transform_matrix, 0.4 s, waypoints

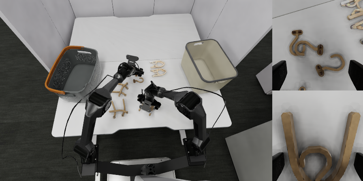R 291 -66 19, 1 0 -100, 52 85 0, 99. L 511 23 136, 55 -18 -82, -33 -94 -2, 89. Camera -117 46 993, 48 -3 -88, -6 -100 0
right matrix: -0.853 0.521 0.009 0.291 0.521 0.853 -0.001 -0.066 -0.008 0.004 -1.000 0.019; gripper: 0.099
left matrix: 0.765 -0.334 0.550 0.511 -0.281 -0.942 -0.182 0.023 0.579 -0.015 -0.815 0.136; gripper: 0.089

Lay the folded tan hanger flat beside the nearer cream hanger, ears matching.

right matrix: -0.851 0.525 0.014 0.291 0.525 0.851 -0.002 -0.067 -0.013 0.006 -1.000 0.013; gripper: 0.100
left matrix: 0.766 -0.333 0.550 0.511 -0.279 -0.943 -0.183 0.023 0.579 -0.013 -0.815 0.136; gripper: 0.090
